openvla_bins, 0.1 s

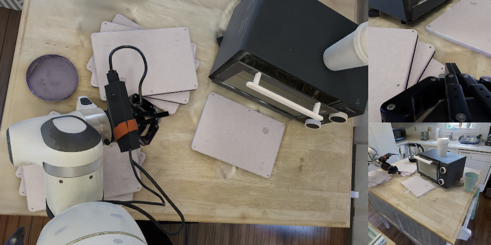R -54 -19 709, 73 -18 66, 25 97 -1, 2. Camera 735, 26 -8 -96

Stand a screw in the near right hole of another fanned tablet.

131 126 130 128 128 128 0
